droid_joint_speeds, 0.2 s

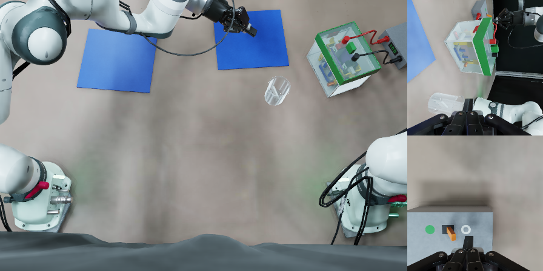R joints -10 20 -17 -123 8 141 33, 505 -790 99, -1 1 -100, -92 -38 0, 0. L joints -20 53 -34 -80 -58 134 25, 468 -158 201, -33 -87 -36, -12 -34 93, 0. Camera -172 1 1146, 29 0 -96, 1 -100 1

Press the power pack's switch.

[0.04, 0.07, 0.01, 0.12, 0.01, -0.05, 0.05, 0.99, 0.00, 0.00, 0.00, 0.00, 0.00, 0.00, 0.00, 1.00]
